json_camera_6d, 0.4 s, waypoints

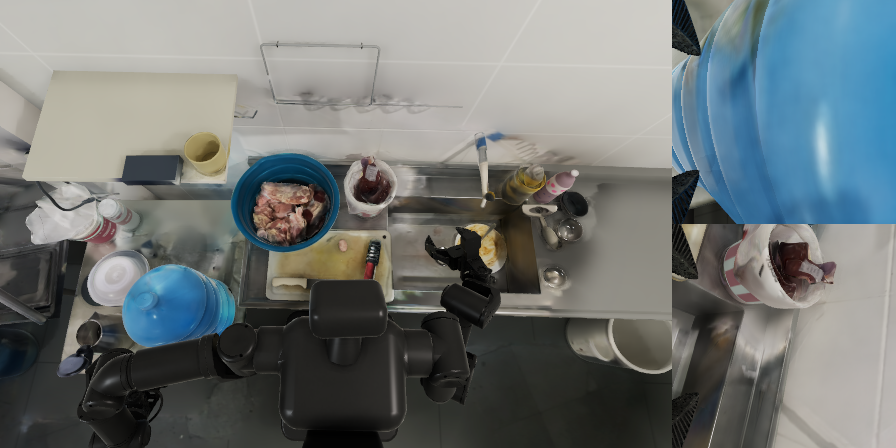R 349 18 1182, -22 -58 79, 96 -27 7, 95. L -561 414 1231, 2 -44 90, 100 2 -1, 95. Camera 1506, 0 -29 -96
{"right": {"position": [0.349, 0.018, 1.182], "rotation": [-0.170, -0.771, -0.614, 0.961, -0.267, 0.069], "gripper": 0.095}, "left": {"position": [-0.561, 0.414, 1.231], "rotation": [0.018, -0.898, -0.440, 1.000, 0.025, -0.010], "gripper": 0.095}}

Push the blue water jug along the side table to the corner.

{"right": {"position": [0.349, 0.018, 1.182], "rotation": [-0.170, -0.771, -0.614, 0.961, -0.267, 0.069], "gripper": 0.095}, "left": {"position": [-0.555, 0.367, 1.240], "rotation": [0.024, -0.862, -0.507, 0.999, 0.039, -0.020], "gripper": 0.095}}
